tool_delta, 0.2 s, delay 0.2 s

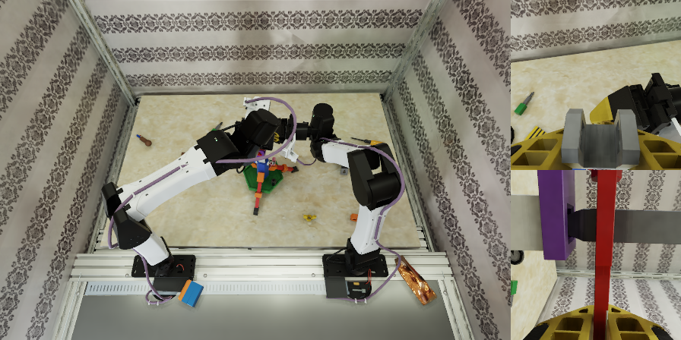R 17 733 555, -100 1 6, -1 -100 2, 7. L -1 627 492, 21 51 84, 97 -2 -23, 34. Camera 966, -2 87 49, 100 2 0

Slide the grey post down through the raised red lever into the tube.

R500500500500500500493 L492499504501500498466
